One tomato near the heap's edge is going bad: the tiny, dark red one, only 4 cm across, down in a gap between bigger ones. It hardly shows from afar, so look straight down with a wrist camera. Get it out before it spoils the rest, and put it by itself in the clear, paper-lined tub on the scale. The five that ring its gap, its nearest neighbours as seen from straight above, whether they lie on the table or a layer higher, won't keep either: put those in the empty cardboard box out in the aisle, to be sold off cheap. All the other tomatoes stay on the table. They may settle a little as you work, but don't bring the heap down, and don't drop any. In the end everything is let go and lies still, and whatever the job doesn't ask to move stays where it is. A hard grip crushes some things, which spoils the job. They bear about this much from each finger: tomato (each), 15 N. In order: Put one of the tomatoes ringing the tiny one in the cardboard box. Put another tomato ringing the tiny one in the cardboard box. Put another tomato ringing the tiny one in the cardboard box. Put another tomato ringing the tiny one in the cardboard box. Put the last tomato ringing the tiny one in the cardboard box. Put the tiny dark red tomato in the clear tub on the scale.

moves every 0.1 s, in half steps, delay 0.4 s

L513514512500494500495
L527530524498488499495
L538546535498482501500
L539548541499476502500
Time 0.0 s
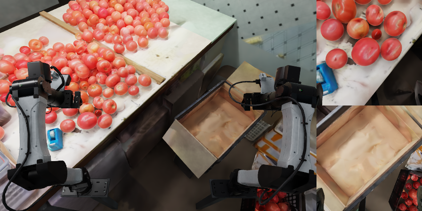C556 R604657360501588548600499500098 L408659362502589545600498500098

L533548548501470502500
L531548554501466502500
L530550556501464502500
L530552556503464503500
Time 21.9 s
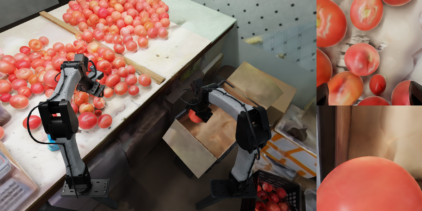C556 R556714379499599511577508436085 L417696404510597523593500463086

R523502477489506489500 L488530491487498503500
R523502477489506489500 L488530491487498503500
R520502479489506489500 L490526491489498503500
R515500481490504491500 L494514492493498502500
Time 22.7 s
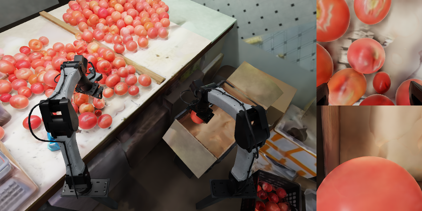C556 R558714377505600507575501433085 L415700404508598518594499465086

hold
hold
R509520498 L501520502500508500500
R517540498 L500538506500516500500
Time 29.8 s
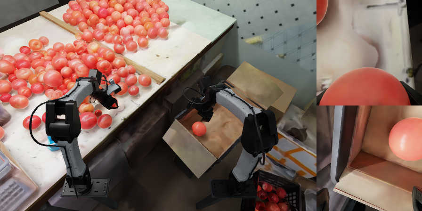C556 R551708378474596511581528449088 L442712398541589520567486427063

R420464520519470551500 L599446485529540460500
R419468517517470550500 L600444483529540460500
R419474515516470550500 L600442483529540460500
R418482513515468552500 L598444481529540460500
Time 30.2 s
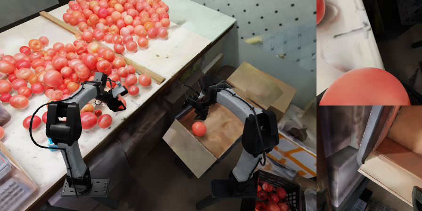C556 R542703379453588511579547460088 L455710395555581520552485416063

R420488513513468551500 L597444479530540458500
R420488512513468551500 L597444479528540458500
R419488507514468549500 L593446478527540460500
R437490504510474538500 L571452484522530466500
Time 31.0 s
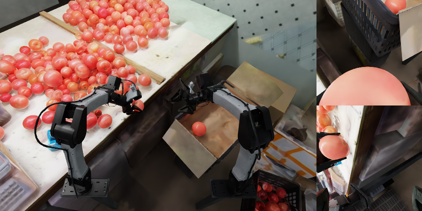C556 R523695384418558506556581486088 L481704389579560510518493402063

R458490501508484525500 L540476490504508485500
R462492502506486522500 L533478492502506486500
R464492503507486521500 L531478492501506488500
R466496501504488518500 L529480491501504488500
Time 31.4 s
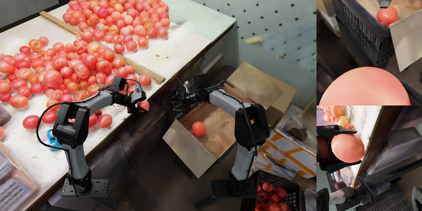C556 R517694384411546500545589494088 L489702387583556507510498401063

R469498500504488516500 L531480492503504490500
R468496502504488516500 L529480493503504490500
R471496500504488516500 L526480497503504490500
R475498501503490513500 L519482499505502491500
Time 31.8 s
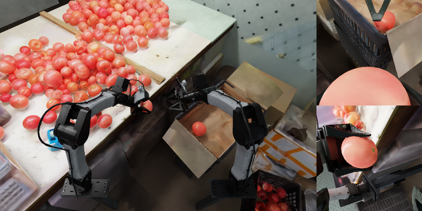C556 R514692385408540498540592497088 L492701386584555507510498401063

R480502499501492511500 L512482501505502491500
R482502497502492509500 L510484503504502493500
R482504497500494506500 L508484502504502493500
R484506498500494506500 L508484502504502493500
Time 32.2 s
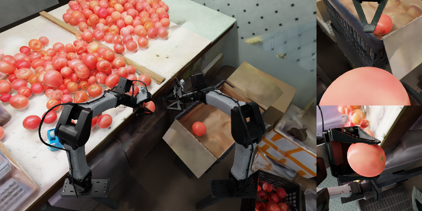C556 R512691385407535496535594500088 L496701385584554506509496400063

R486504498501494504500 L508484502504502493500
R492502500 L508486500504502493500
R498498501 L507488498503504495500
L505490495
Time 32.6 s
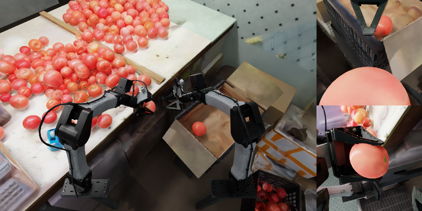C556 R511691385406534494534594500088 L496700385585553506509497400063

L503490495
L503492497
L503492497
L501494498
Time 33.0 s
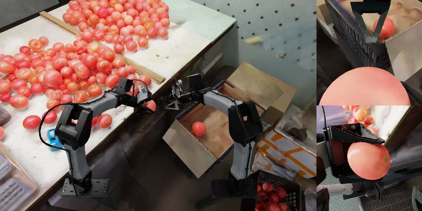C556 R509692385406532493532595501088 L496700386585552507510498400063

L500494500
L500494500
L499496502
L499496502
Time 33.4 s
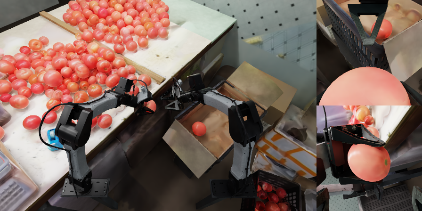C556 R509692385405532493532595502088 L497699385586551506508497400063

L499496502
L499496502
L499496502
L499496502
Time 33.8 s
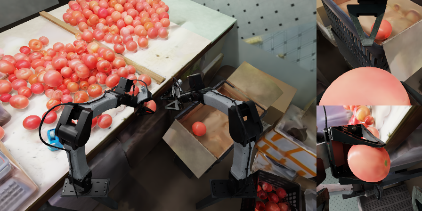C556 R509691385405532493532595502088 L497699385586551506508498400063

L499496502
hold
hold
hold
hold
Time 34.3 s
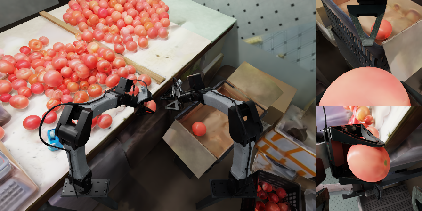C556 R509692385406532492532595502088 L497699385586551506508498400063

hold
R476506498
R451512497
R431520496
R426522499
R438516506
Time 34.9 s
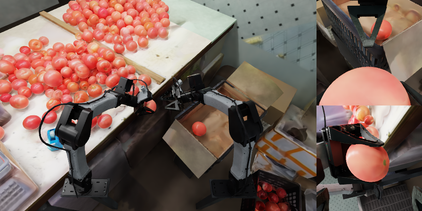C556 R509692385406532492532595502088 L497699385586551506508498400063

R451508512504508501500
R461502514503508503500
R466502511503506503500
R472502511504506501500
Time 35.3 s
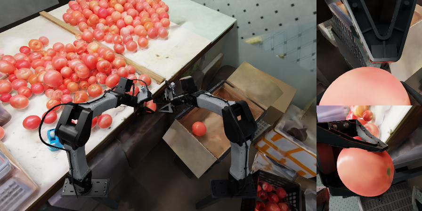C556 R499696382406533489533594501088 L497699385586551506508498400063

R477502508
R477500508
R475500508
R476504506
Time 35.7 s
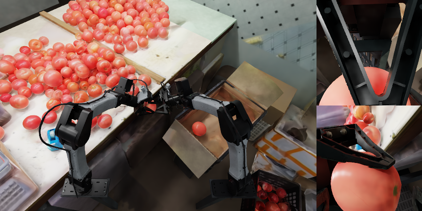C556 R494697383406532491532595500088 L497699385586551506508498400063

R476504506
R482502505502502501495
R488500507502502501495
R492498506502504501495
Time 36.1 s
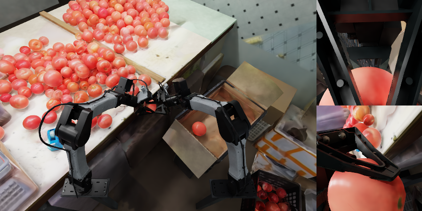C556 R491698383406532491533595501088 L497699385586551506508498400063

R495500505502504501495
R495500505502504501495
R495500503502502501495
R496500501502502501495
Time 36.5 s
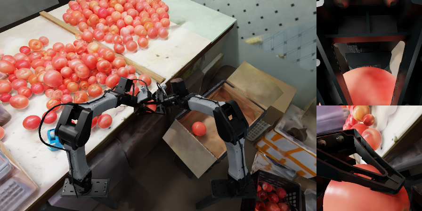C556 R490698383406532491533595501082 L497699385586551506508498400063

R496502501500502500495
R498502499500500500495
R500502500500500500495
R499502498500500500495
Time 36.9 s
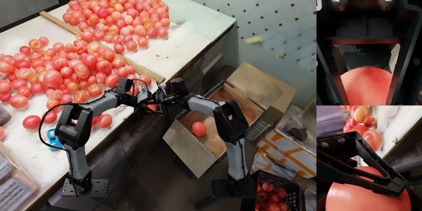C556 R489698384406532492532595501076 L497699385586551506508498400063

R501502498499500502495
R501502498500500500495
R501502498500500500495
R501502498500498500495
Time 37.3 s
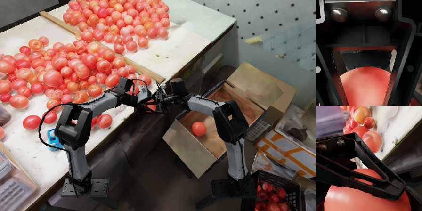C556 R489698384406533493533595501069 L497698385586551506508498400063

R501502498500498500495
R501502498500500500508
hold
hold
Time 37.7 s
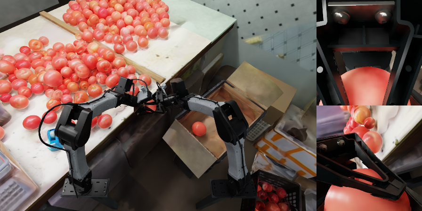C556 R489698384406532493532595501065 L497698385586551506508498400063

hold
hold
L501502498498500499529
L501502498498500499529
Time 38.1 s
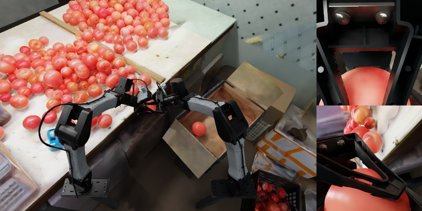C556 R489698384406532493532595501065 L497698385586551506508498400063

L500502500500500500517
R499492504
R501490504
R501490504
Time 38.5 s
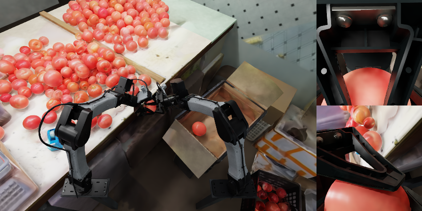C556 R489699384406532493532595501065 L497698385586551506508498400083

R519492505 L476500498498498501500
R538492506 L452496495
R555492503503498497500 L428494491493490502500
R572488501503496495500 L409498490488480505500
R577476492508492488500 L411510486479470509500
R576464479513488483500 L420518489474464512500
R572462470515486477500 L425526492469458514500
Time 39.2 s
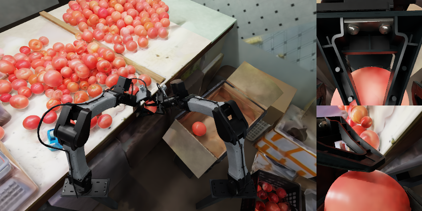C556 R492701384406534494535594500065 L493696386586550508510500400091

R572460472517486474500 L424530498466452518500
R574468472519486470500 L421532501464448517500
R578480473518488465500 L418534503464446517500
R580486472516488465500 L417536502464444517500
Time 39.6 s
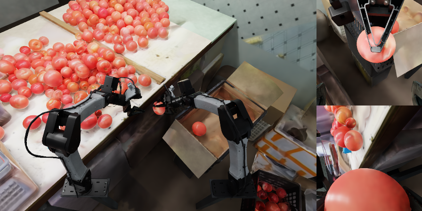C556 R503704384411544492544590501065 L480693386584551518524495403091

R580488472516490465500 L417536500464444519500
R580486472516490465500 L417536500462444519500
R582484474516490465500 L416536498462444519500
R582486474516490465500 L414536497462444517500
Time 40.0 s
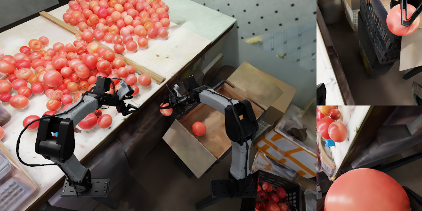C556 R513704381420559491558581511065 L470693387576558530546486412091

R582488474514490464500 L411534499464442517500
R582490472514490462500 L413530499466442518500
R584494471512490462500 L413526499468444518500
R586498467512492462500 L413520501468444518500
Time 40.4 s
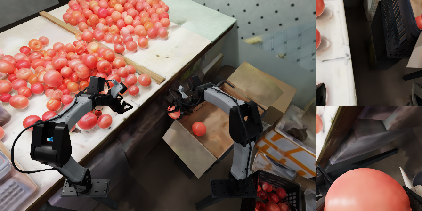C556 R524707378432572492570569519065 L459694389564566539567478429091

R588504466509492461500 L411516501468444518500
R589506464509492461500 L411516501468442518500
R587504468509492461500 L410520496468442518500
R588504466509492461500 L410526494466442518500
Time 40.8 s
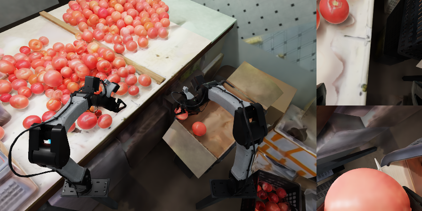C556 R534707377446584495580553528065 L449696389550575543583474451091

R589502468509494461500 L409530492464444519500
R589502468510494461500 L408534494464444519500
R589504468509494459500 L409538492462444519500
R589502470511494459500 L408542488460442518500
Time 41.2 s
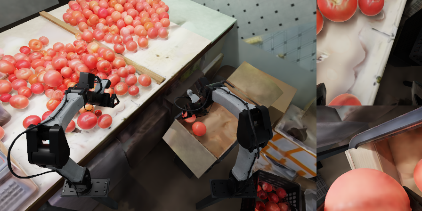C556 R544710374460592498586539533065 L439694391536581546593474472091

R588502472511494459500 L409540486460442518500
R590504475510494463500 L409540484460444518500
R587502478508496469500 L410540482462444519500
R567498483506498477500 L429538479467458516500
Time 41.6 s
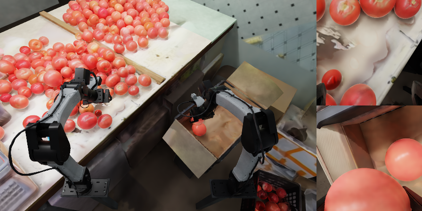C556 R556713371479598502590519539065 L427693393520588543597477502091

R559496483504498485500 L436538476469462516500
R552494483505498491500 L442536476469466514500
R551496481 L441536480471466515500
R544494483 L446536479474470514500
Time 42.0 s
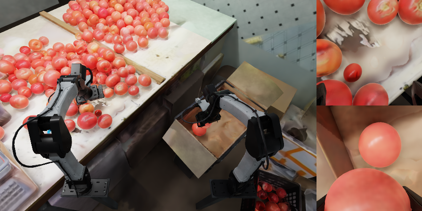C556 R567715368493600505591504542065 L417695394506593536595483527091

R533492484 L452536477474474514500
R529492485 L456534478476478512500
R529492483 L458532480476480512500
R530494481 L458532480478482513500
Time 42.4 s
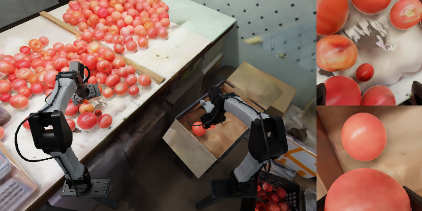C556 R573717367495600507591501542065 L411696394500595530591487540091

R528494481 L458532480478482513500
R526494480 L458534478478482513500
R522492481 L465532478478486511500
R517490484 L470530480480488511500
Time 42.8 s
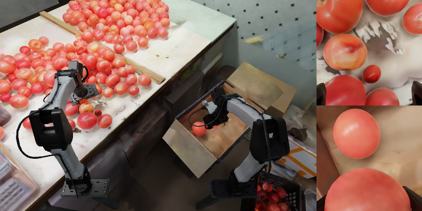C556 R576717367495600508590501543065 L408696394497596526587490548091

R512488485 L475528479481492509500
R510488484 L477528479483492510500
R511488482 L479528480483494510500
R511490482 L479528480483494510500
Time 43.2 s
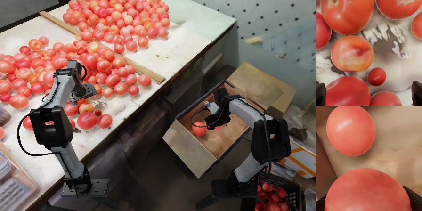C556 R578718366495600508590501543065 L406697394495597524585492552091

R510490484 L482524483485496508500
R508496486 L485516488490496506500
R505502489494502498500 L491504494495498503500
R502502492 L497500497
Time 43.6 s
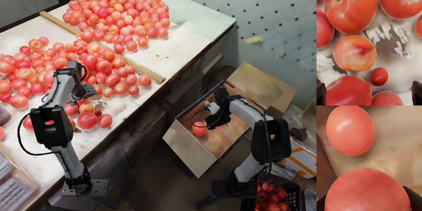C556 R578717366495600509590500544065 L405698393493597522585494553091

R501502496
hold
hold
hold
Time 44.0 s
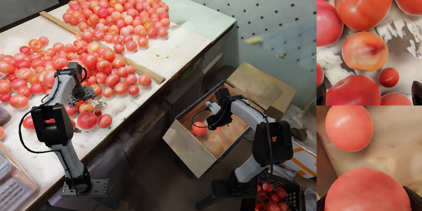C556 R579716365496600508590500543065 L403701391490598516584500555091

R508522500 L498520506502492501500
R517542498 L494538509502486501500
R526564495 L491560512500482500500
R527574501 L489576511500482500500
R520582510 L486580515502488501500
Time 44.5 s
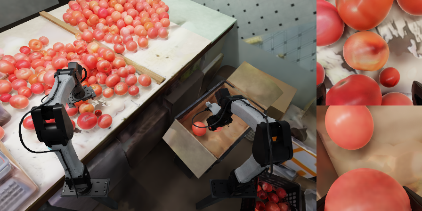C556 R579716364496600507590500543065 L403701391490598516583500555091

R513586514506496502500 L485576517504492501500
R506586516506496502500 L487562519506496502500
R501584519508496502500 L488554520506498502500
R498574522508496500500 L491546516506498502500
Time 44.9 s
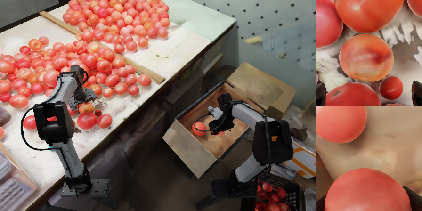C556 R584726361497600504591501540065 L402711392489599513579501562091

R497564520508496500500 L492544512
R497552520508496502500 L493542511
R495548517506496502500 L492542508
R497534512504496501523 L493532504502500501495
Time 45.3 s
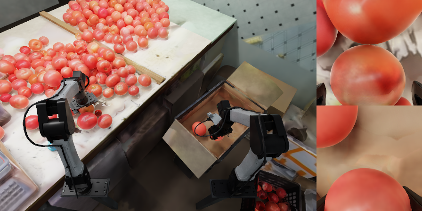C556 R586739360497600504591501541065 L400719394488598513578501563091

R498524508502498501523 L496522501502500501495
R497514503502498501513 L498512499502500501495
R498514499 L498510499502502501495
R499514496 L499510496500502500495
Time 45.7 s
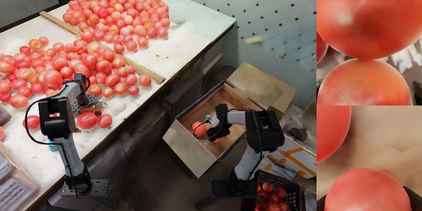C556 R586746362497600506591500541075 L399724395488598514577500563090

R498514493 L499510496500502500495
R498514493 L501508496500500500495
R498510493 L500502500500500500495
R499506498 L500500500500500500495
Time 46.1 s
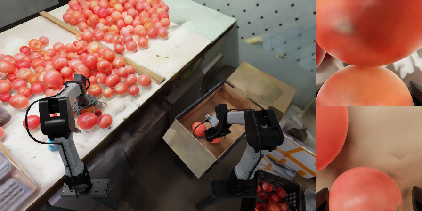C556 R585746364497600508591499541088 L399725396488598515577500564083

L500500500500500500495
L500500500500500500495
L500500500500500500495
L500500500500500500508
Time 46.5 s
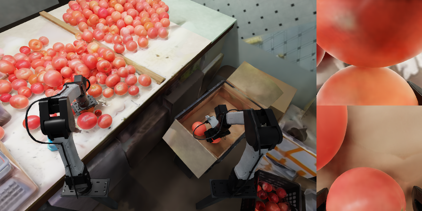C556 R586747363497600507591500542088 L399726395488598515577500564078

hold
R500482500 L500482500
R500466500 L500466500
R499444502 L500446500
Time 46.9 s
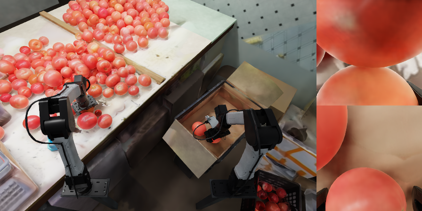C556 R585747363497600507591500542088 L399726395488598515577500564075

R500424508 L499426502
R498416514506500502500 L498414506
R499420510 L498408506
R499444502 L499426502
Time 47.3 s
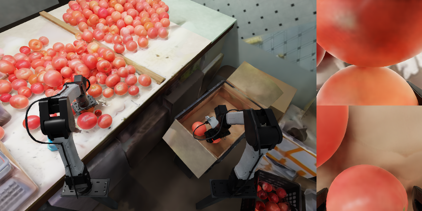C556 R586746361497600505591501542088 L399725394488598513577501564075

R499464498 L501440498
R499476498 L501450498506500502500
R499478504 L499452502508500502500
R498478508 L498452506510500503500
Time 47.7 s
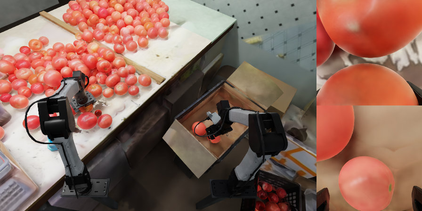C556 R585737363497600507591500542088 L399718395488599512577501564075

R497478510 L500450508512500503500
R497480510506500502500 L499454510510500503500
R497486510 L500466508508500502500
R498494506 L499486504
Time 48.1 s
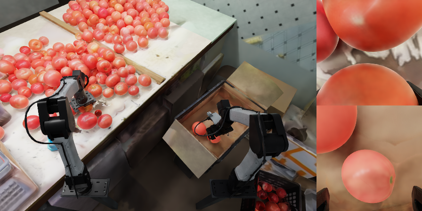C556 R586736362497600505591501542088 L399718394489599510577502564075

L501504498
L501510496
L501510498
L501510498
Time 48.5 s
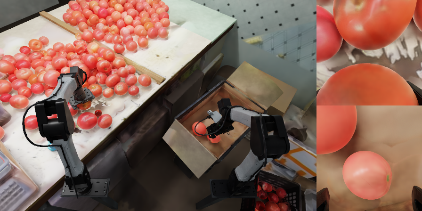C556 R585734363497600507591500542088 L399711396488598516577499564075

L501510498
L501510498
L501510498
L501510498
L501508498
L500508500
L499506502
L499506502
L501506502
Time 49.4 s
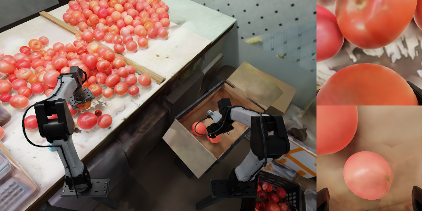C556 R585734363496600507591500542088 L399711395488598515577500564075

L499504502
L499504502
L500504500
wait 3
R491486502499502504500 L517482498505510497500
R481470503495502509500 L534466499509522496500
